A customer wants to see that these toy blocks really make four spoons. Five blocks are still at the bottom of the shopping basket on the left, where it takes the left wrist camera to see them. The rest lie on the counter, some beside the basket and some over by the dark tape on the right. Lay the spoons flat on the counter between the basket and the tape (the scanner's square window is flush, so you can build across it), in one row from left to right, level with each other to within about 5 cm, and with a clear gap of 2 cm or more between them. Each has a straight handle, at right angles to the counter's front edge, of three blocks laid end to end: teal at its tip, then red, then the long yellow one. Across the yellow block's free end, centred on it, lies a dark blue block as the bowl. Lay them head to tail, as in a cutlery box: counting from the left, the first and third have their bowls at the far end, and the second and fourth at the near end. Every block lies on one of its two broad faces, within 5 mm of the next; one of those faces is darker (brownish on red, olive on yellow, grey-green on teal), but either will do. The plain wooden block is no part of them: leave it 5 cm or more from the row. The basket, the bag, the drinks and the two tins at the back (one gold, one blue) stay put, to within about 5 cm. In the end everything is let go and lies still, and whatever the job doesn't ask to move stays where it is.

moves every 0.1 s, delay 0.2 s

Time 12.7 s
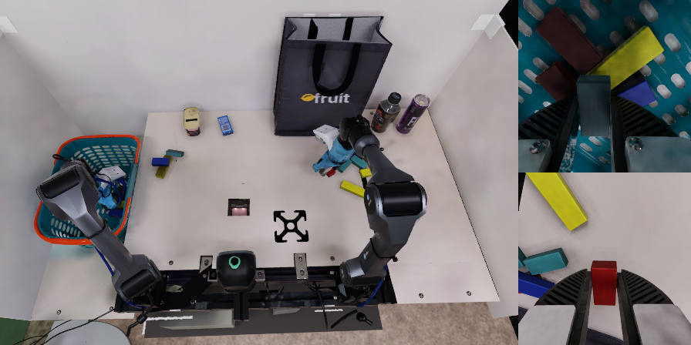C561 R551721374498600508407501464026 L371756365501600501573500431026

R439497496502533501490 L510417494498492498490
R459508501502522500490 L515418493503488500490
R478518504502513500490 L518419492508485503490
R492513506502505499490 L535431487511483503490
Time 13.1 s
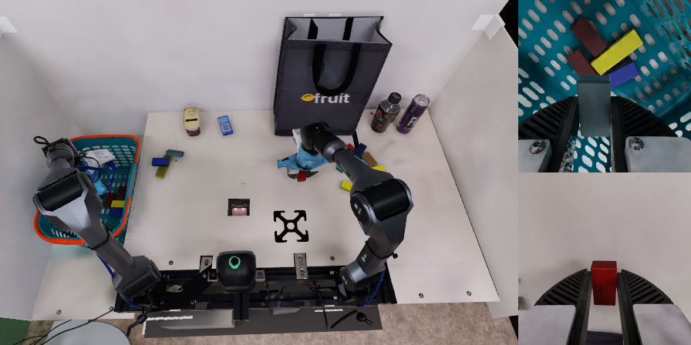C561 R532722370500600508400501494026 L372733366500600502577502436026

R498506505502502499490 L550442483511482502490
R500500504 L568467476506483497490
R500498503 L577485472501483493490
R500498503 L580499470498484491490
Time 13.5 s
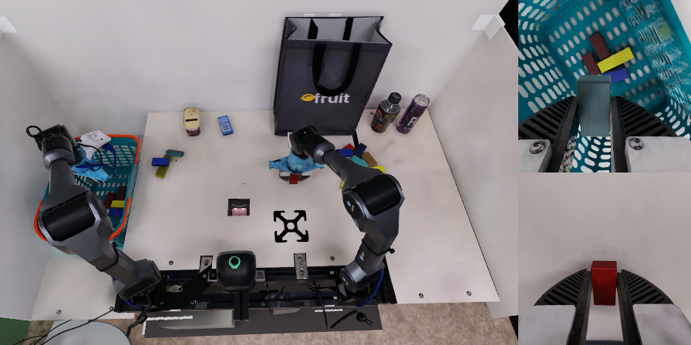C561 R530726371500600509400501499026 L385711365493598517587514453026

R500498502 L580504469496484491490
R501498503 L579507469496484491490
R501498503 L579508470496484491490
R500498503 L578510469495484492490
